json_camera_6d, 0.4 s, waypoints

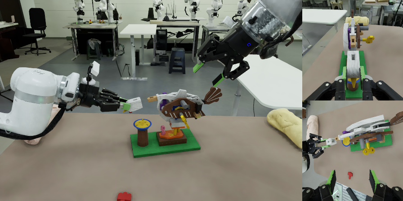R 158 -73 617, -54 58 61, 83 49 27, 70. L -87 13 736, 93 21 31, 19 44 -88, 26. Camera 541, 0 -89 -45
{"right": {"position": [0.158, -0.073, 0.617], "rotation": [0.143, -0.653, 0.744, 0.831, 0.487, 0.268], "gripper": 0.070}, "left": {"position": [-0.087, 0.013, 0.736], "rotation": [0.318, -0.871, -0.374, 0.189, 0.444, -0.876], "gripper": 0.026}}

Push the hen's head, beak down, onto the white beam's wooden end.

{"right": {"position": [0.167, -0.073, 0.619], "rotation": [0.190, -0.663, 0.724, 0.836, 0.495, 0.235], "gripper": 0.070}, "left": {"position": [-0.076, 0.008, 0.736], "rotation": [0.320, -0.871, -0.372, 0.191, 0.444, -0.875], "gripper": 0.000}}
